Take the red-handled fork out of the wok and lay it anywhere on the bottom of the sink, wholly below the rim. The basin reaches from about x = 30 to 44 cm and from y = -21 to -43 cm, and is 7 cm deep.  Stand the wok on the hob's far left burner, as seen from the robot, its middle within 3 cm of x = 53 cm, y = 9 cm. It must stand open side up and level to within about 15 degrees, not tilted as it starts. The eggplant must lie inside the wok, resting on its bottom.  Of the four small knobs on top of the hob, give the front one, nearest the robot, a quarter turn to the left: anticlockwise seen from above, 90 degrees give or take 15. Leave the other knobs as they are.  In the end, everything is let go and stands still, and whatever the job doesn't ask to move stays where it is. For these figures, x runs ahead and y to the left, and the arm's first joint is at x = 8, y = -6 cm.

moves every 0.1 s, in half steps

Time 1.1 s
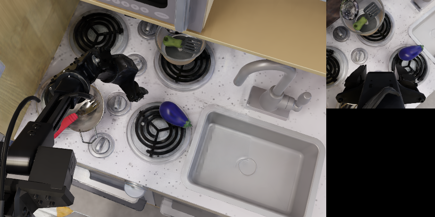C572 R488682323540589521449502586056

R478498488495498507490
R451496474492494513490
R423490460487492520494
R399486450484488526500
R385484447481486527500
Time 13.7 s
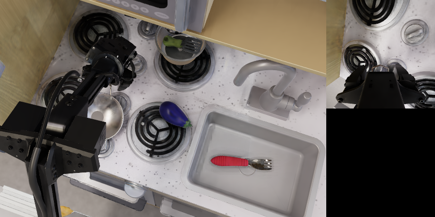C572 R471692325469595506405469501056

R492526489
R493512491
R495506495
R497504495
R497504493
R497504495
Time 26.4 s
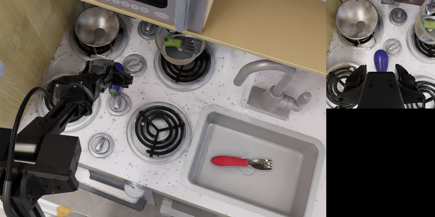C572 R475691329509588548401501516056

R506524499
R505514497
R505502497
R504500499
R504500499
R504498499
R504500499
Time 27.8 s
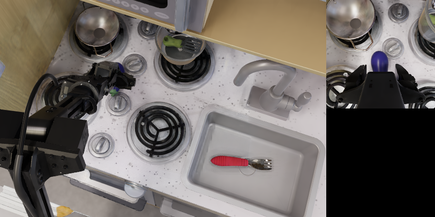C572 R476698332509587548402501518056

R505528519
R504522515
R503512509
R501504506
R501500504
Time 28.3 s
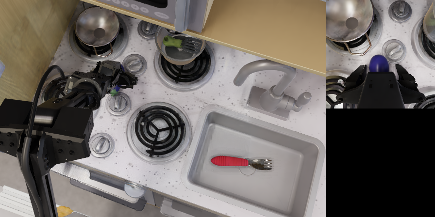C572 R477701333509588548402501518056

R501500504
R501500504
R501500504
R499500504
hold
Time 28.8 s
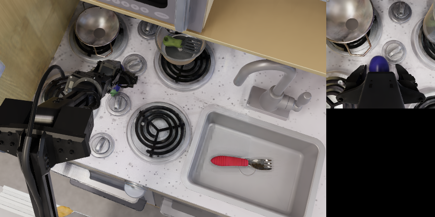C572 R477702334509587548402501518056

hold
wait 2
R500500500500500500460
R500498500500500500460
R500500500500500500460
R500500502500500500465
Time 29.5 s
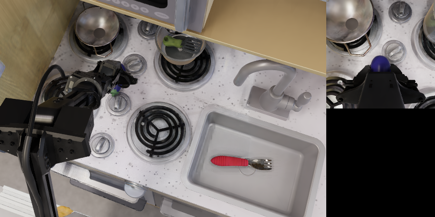C572 R477702334509587548402501518036

R500500500500500500465
R500498500500500500465
R498474498
R499452496
R495430493
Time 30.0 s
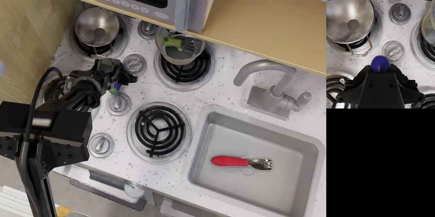C572 R477698334509588547401501517036

R492404499
R481420533508494499490
R469444566514488498490
R462474585516484499490
R456492588514482498490
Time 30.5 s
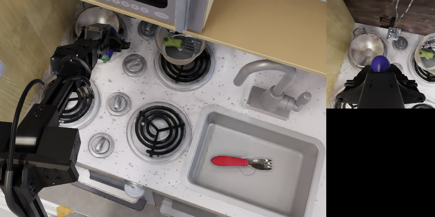C572 R473681347507582557401501512036

R459516583511482498490
R459524579510482500490
R471542552506490501490
R483556530
R490552513
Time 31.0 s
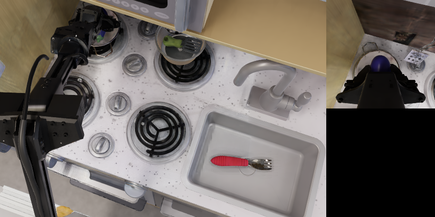C572 R468690360503579562400501504036

R491540507
R491518505
R492504501
R492500501
R492500501
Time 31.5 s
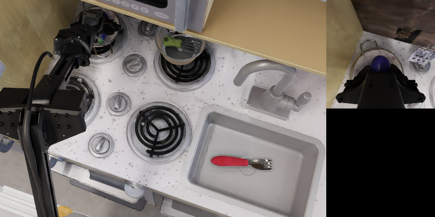C572 R468693361503579561400500504036

R492500499
R492500501
R494500501
R496500499
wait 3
R500500500500500500519
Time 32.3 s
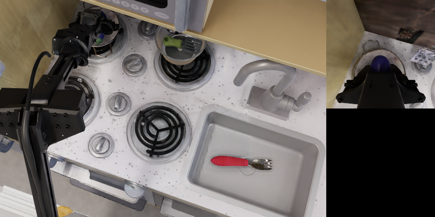C572 R467693361503579561400500504036

R500500500500500498519
R500474488496500499517
R498448473490498500500
R502440438475508504500
R506428408467516505500
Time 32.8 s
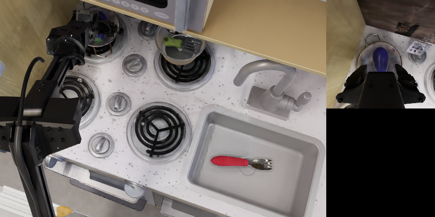C572 R467687353502586551400499506054

R509458380459522506500
R511484368454530509500
R512504360460530508500
R512512360469528505500
R512514358471526504500
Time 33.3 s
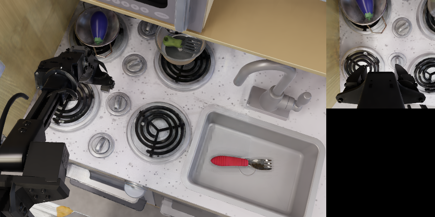C572 R466686323502598521403497525054

R514514358473528504500
R514526375477524504500
R513540391479522503500
R510556437488514502500
R506566473496508501500
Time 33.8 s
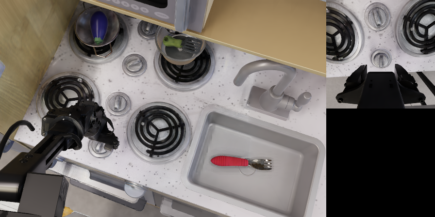C572 R468693296501600504409500541054

R504556488
R502546486494502499500
R503524492
R503510492
R503502496
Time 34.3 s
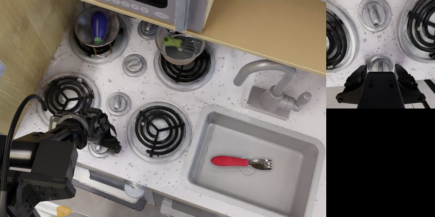C572 R469702296501600504410500543054

R503502496
R503502496
R501500496
R501500496
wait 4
R502500500500500500460
R502500500500500500460
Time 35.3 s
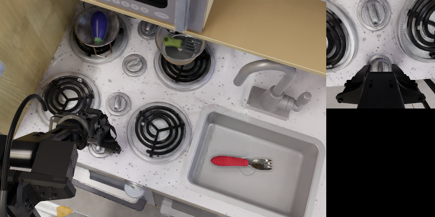C572 R469702296501600503410500543039

R500500500500500500460
R502500498500500500465
R502500500500500500465
R502500500500500500465
R500500500500478500490
R500500498498454500490
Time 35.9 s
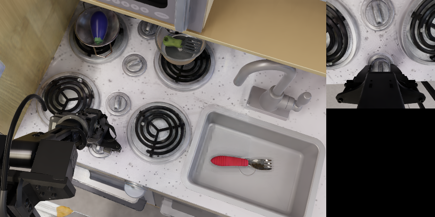C572 R469702296501600504406500534036

R500500498500426500490
R502500500500406500490
R500500500498396500490
R500500500500394500490
R500500500500396500490
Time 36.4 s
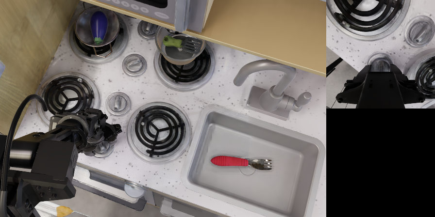C572 R469702296500600504416502446036

R498500500500400500490
R498500500500422500490
R498500500500440500490
R498502498500468502490
R498502498498492502490
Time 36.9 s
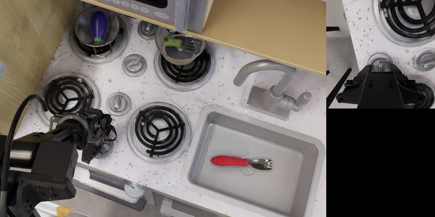C572 R469702296499600504457503410036

hold
hold
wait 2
R498500500500502500516
R498500500500502500516
R498500498500500500514
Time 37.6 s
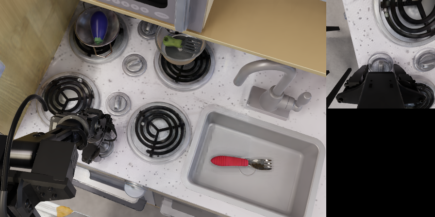C572 R469702296499600504457503410048

hold
hold
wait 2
R500478502
R500458500
R500444502
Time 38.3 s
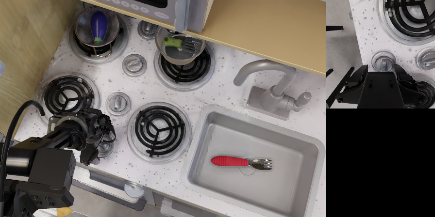C572 R469699294498600500457499410050

R501430508
R501436508
R501444508
R503468509
R502484511
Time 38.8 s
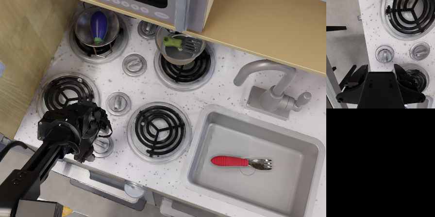C572 R468688293497600500457499410050

R501494506
R501494506
R501494504
R503494507
R501496504
hold
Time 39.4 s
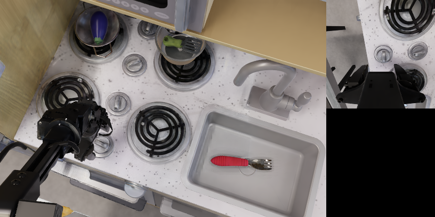C572 R469688294498600501457500410050

hold
hold
hold
hold
hold
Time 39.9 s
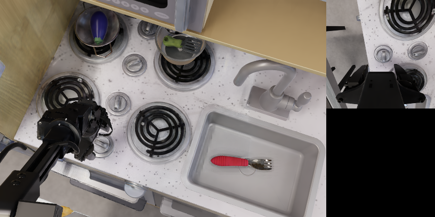C572 R469688294498600501457500410050

hold
hold
hold
hold
hold
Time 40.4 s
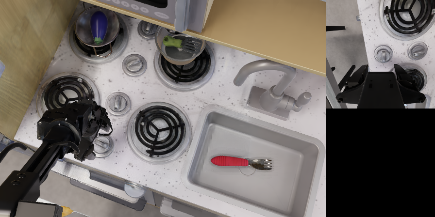C572 R469688294498600501457500410050

done
